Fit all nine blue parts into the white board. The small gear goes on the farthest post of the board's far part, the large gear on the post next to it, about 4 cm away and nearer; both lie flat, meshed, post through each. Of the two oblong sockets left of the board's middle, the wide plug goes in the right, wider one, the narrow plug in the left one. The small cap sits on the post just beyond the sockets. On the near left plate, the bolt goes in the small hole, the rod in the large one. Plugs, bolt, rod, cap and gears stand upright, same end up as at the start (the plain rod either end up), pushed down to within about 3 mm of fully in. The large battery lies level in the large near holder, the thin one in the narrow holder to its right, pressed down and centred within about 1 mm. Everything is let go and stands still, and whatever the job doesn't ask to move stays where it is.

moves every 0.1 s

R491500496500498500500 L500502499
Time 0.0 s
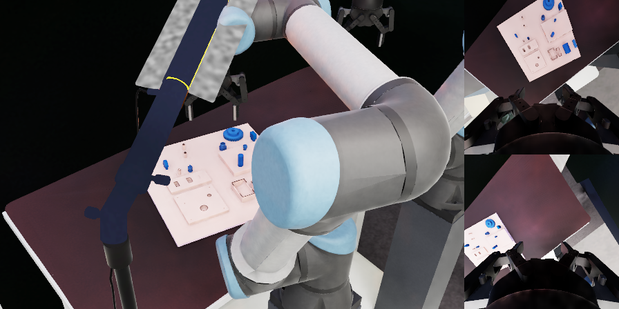C538 R583654567502600500600498499085 L487653480501600499600499498085

R482500492500497500500 L501504498
R465500484500495500500 L501509495
R450501478500493500500 L502514492
R433501470500492500500 L501520488500499500500
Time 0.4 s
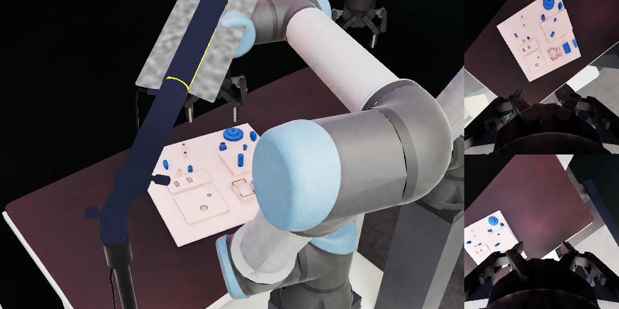C538 R576654564501600501600499502085 L487655479501600499600499498085

R419502464500491500500 L501525484
R409505458499490500500 L499530480500497500500
R402508455499489500500 L498533476500496500500
R399515452499489500500 L496536472499494500500
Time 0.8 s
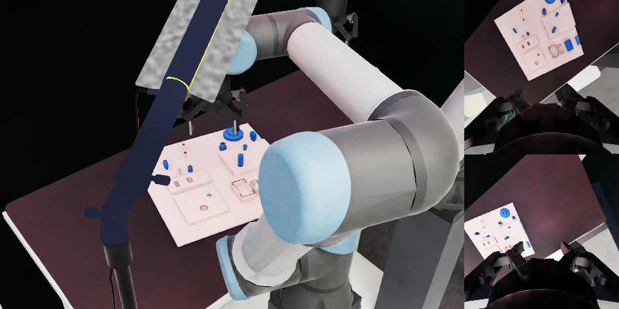C538 R555655555501600500599499510085 L487661475501600500600499500085

R398521451500488500500 L495538468499493500500
R401532451500488501500 L494539465499492500500
R403541452500487501500 L493539463500491500500
R410554455500487501500 L492539461500490500500
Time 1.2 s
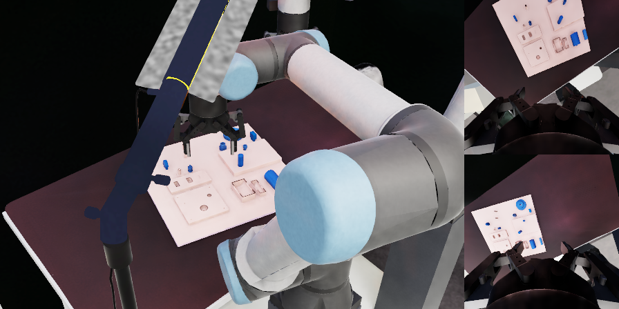C538 R531661544501600501598499520085 L485670468501600499600499507085

R416565457499487500500 L492538459500489500500
R427578462499488500500 L492536458500488500500
R437588466499488500500 L492534458499488499500
R451595473499488500500 L493531459499487499500
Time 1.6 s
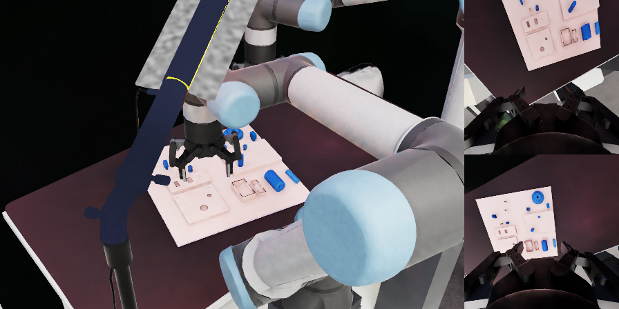C538 R512678535500600500595500530085 L483678458501600500599499516085

R462599479500489500500 L493529460499487499500
R475594485500489500500 L494526463500488500500
R483587490500490500500 L495523465500488500500
R491573494499491499500 L496520469500490500500
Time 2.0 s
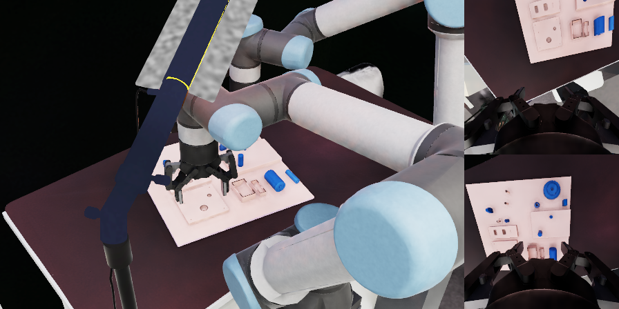C538 R504700532499600501592500539085 L481684450501600500597499526085

R495561497499492499500 L497517473500491500500
R498544499499494499500 L498513478500493500500
R500530500499496499500 L499510483500494500500
R501518499 L500507488500496500500
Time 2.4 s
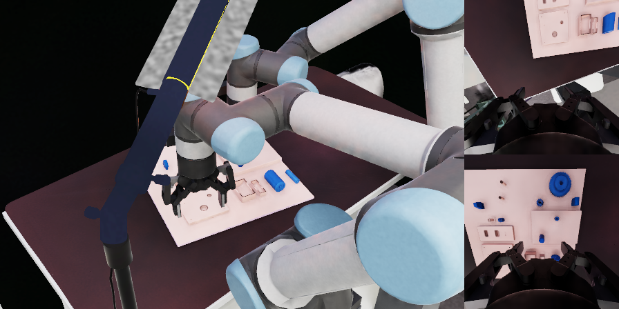C538 R503711532500600500590500544085 L481687444501600500595499532085

R502511499 L500505492
R502507499 L500504495
R503505499 L501503497
R503504499 L501503498
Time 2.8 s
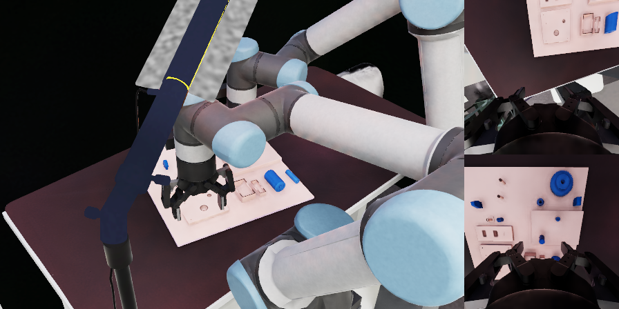C538 R503712532500600500590500544085 L480687443501600500594499534085

R503504499 L501502498
R502503499 L501502498
L501502499
hold
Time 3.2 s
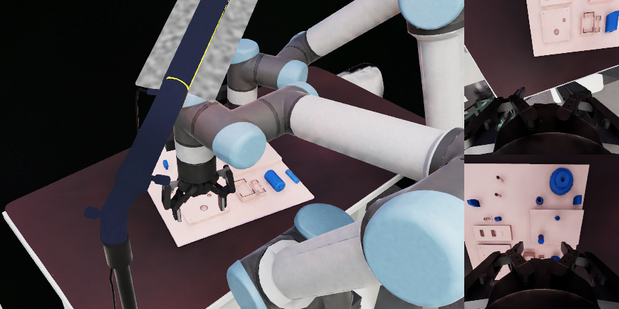C538 R504713532500600499590500544085 L481688443501600500594499534085

hold
hold
hold
hold
R498501500501501501460
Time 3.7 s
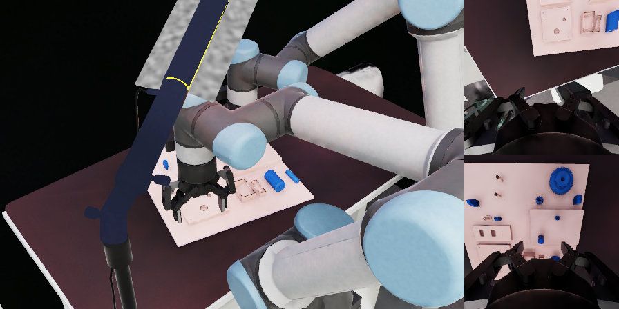C538 R504713532500600499590500544085 L481688443501600500594499534085

R497503500501501501460
R497509500501501501460
R498514499
R499518499500500500460
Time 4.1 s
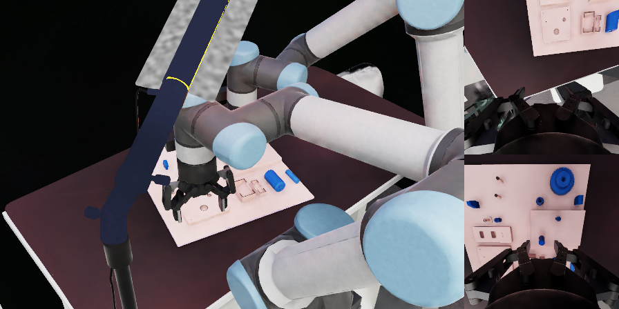C538 R503715532500600500590500544050 L481688443501600500594499534085

R500521499500500500474
R500518499500500499484
R500515499500500500484
R500510499
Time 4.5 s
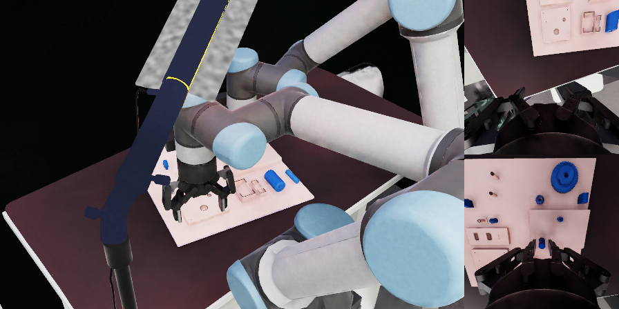C538 R503719532500600500590500544029 L481688443501600500594499534085

R500506499
R500503499
hold
hold
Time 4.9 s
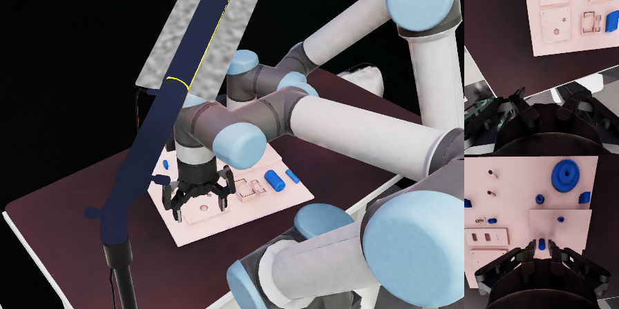C538 R503720532499600500590500544029 L481688443501600500594499534085

hold
hold
R499500500500500499471
R499500500500500500471
R499500500500500500471
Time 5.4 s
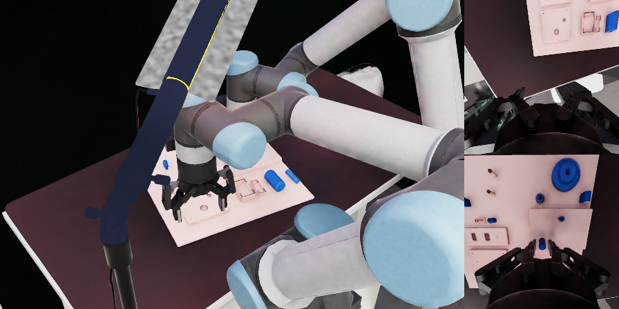C538 R503721531500600500590500544022 L481688443501600500594499534085

hold
R499499501500500500485
R499499501500500500485
R499495501500500500485
R499491501
R499487501
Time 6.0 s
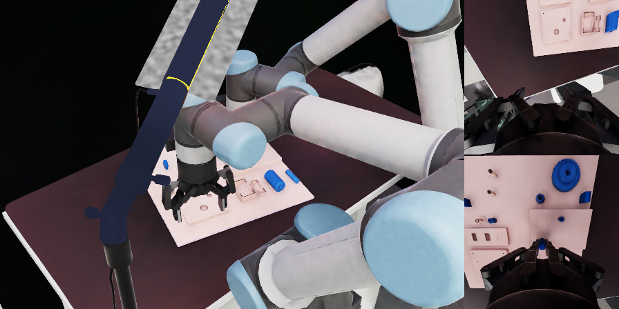C538 R503720532500600500590500544015 L481688443501600500594499534085

R499483501
R498474498
R497467495
R487469476500497500490
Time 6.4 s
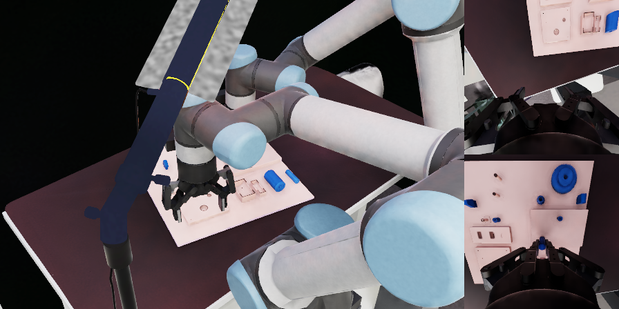C538 R502715531500600500590500544015 L481688443501600500594499534085

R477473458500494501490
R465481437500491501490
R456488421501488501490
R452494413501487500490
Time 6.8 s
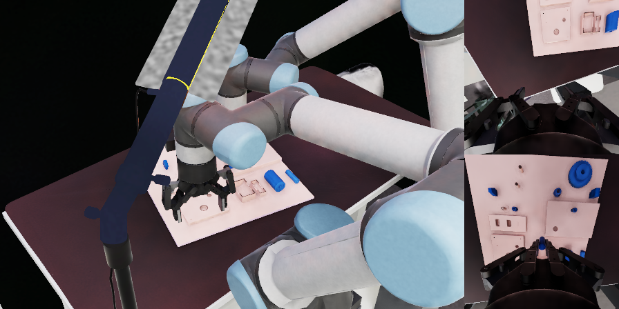C538 R495710518500600500587500549015 L481688443501600500594499534085

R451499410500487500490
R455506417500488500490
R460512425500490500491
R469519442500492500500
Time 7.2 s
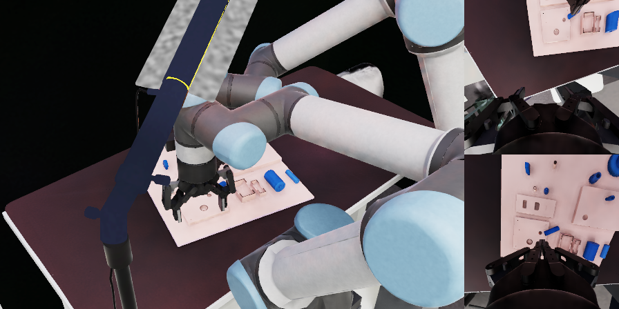C538 R484711498500600500581500558001 L481688443501600500594499534085

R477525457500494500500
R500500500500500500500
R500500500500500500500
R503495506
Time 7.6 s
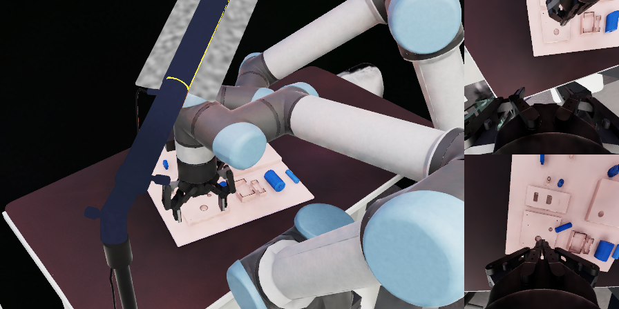C538 R481714493500600500580500560001 L481688443501600500594499534085

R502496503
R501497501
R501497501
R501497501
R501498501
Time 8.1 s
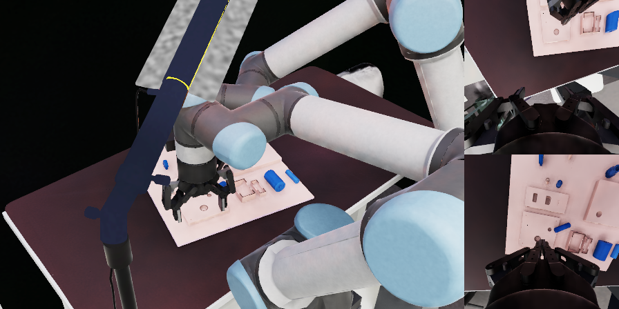C538 R481713493500600500580500560001 L481688443501600500594499534085

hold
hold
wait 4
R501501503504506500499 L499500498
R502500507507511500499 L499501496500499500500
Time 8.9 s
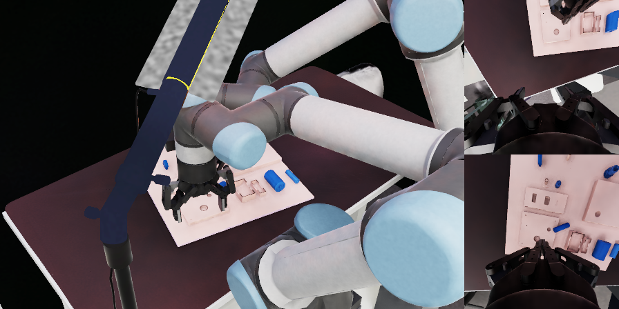C538 R481713494500600501581499559001 L481688443501600500594499534085

R504500511512519500526 L499503492500497500500
R505500513516525500526 L499505488500495500500
R506501516519531501526 L498508483500493500500
R507502518522535501526 L498509479500492500500
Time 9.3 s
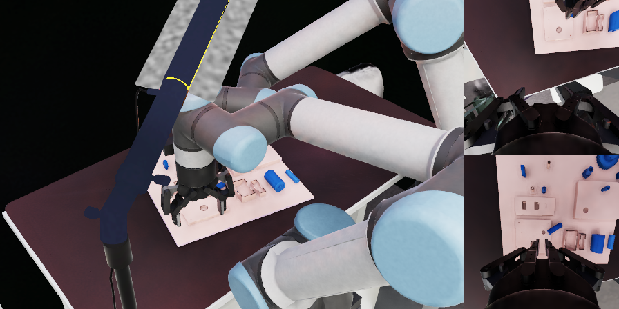C538 R483713497501599513591493542021 L480689440501600500593499537085

R507504520524538501513 L498511475500490500500
R508505521526540501500 L498511471500489500500
R508506520527542501500 L499512469500487500500
R508507518527543500500 L499511467500486500500
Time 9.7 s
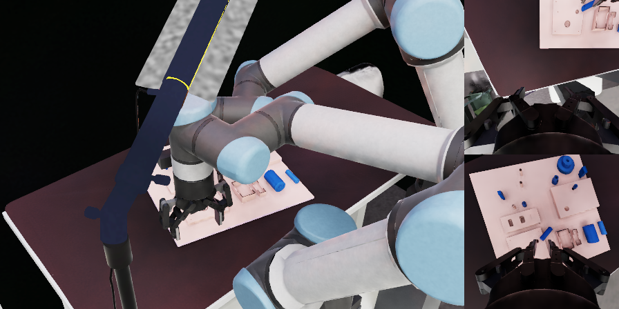C538 R485714502508595531599489508027 L480692434501600500589499545085

R506509515527542500500 L500511466500486500500
R505510512527541500500 L501510466500486500500
R504511509526539500500 L501509467500486500500
R503511507524537501500 L502508468500486500500
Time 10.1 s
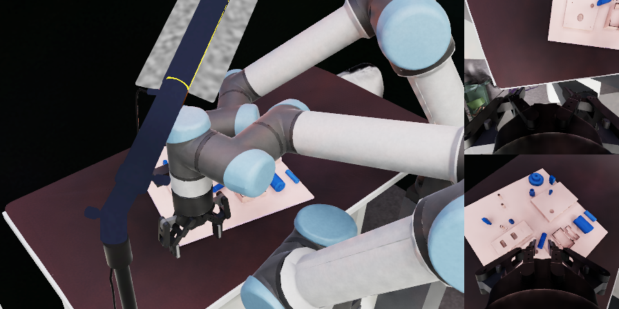C538 R486715506522586546595491471027 L480694426502600500583499555085

R502509504522533501500 L502507471500488500500
R501507503519529501500 L503506474500489500500
R500505501514521500500 L502504480500491500500
R500504500509513500500 L502503484500493500500
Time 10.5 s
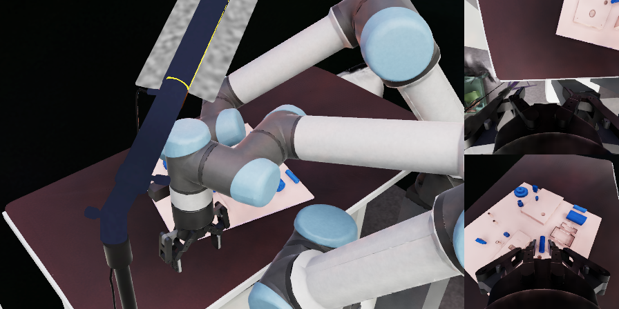C538 R487717507534578552585498448027 L480695419502600500578499563085

R500504499505507499500 L501502490500495500500
R500503499503504499500 L501501494
R499503499 L501501497
R499503499 L501501498
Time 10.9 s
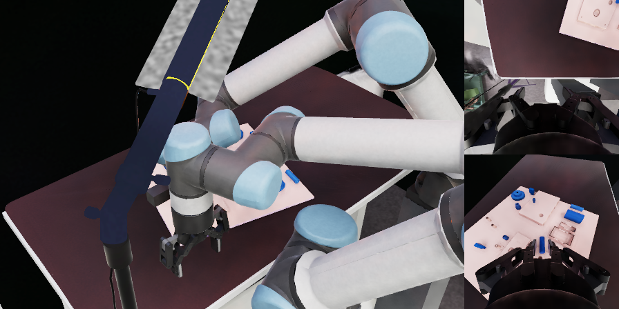C538 R487717507537577553582500443027 L480695418502600500576499565085

R499502499
R499502499
hold
hold
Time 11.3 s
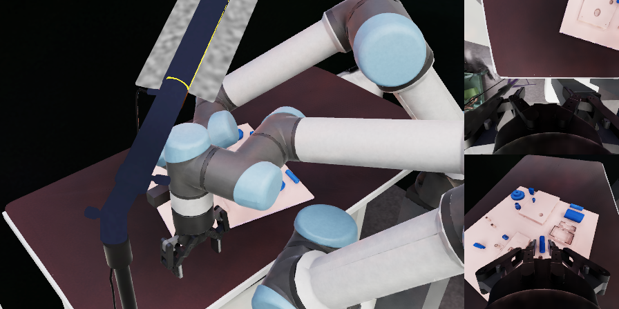C538 R487718507537576553582499443027 L480696417502600500575499566085

hold
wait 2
R501504501499499501500
R502509501
R503514501
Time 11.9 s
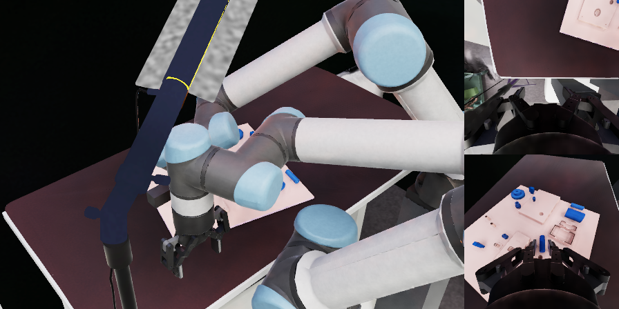C538 R487719507537576553583499444027 L481696417502600500575499566085

R502518501
R502517501
R501515501
R501510501
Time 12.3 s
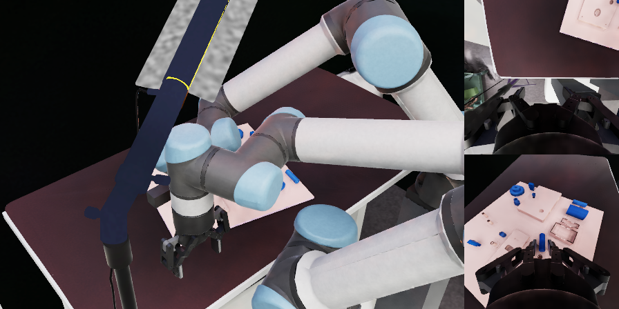C538 R487722507536577553583500444027 L481696417502600500575499566085

R501507501
R501504501
R501503501
R501502501
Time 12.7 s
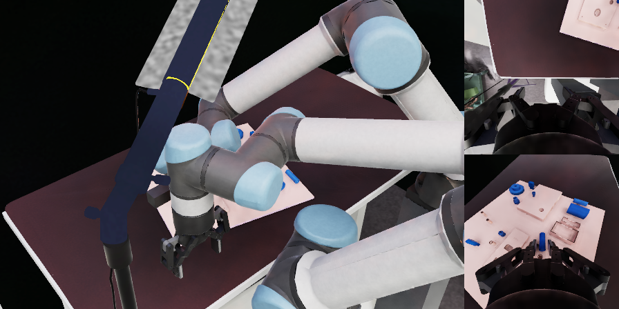C538 R487723507536577553583500444027 L481696417502600500575499566085

R501502501
hold
hold
hold
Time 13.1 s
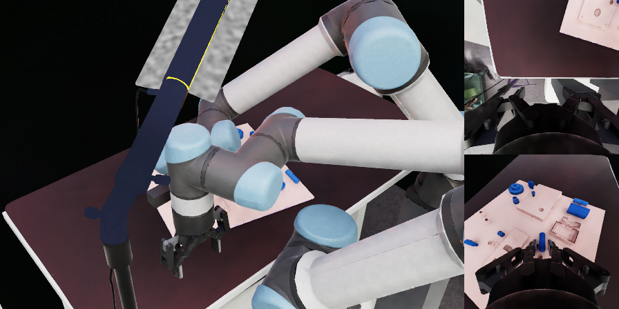C538 R487724507536577553583500444027 L481696417502600500575499566085

R500500500500500501473
R500499500500500501473
R499499500500500501473
hold
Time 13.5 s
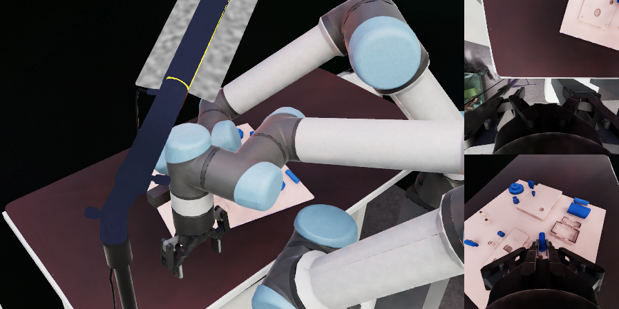C538 R487724507536577553583500444014 L481696417502600500575499566085

R500498500500500500486
R500498500500500500486
R500498500500500500486
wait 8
R500495501
R501492502
R502489504
R502487505
R503486506493499503490
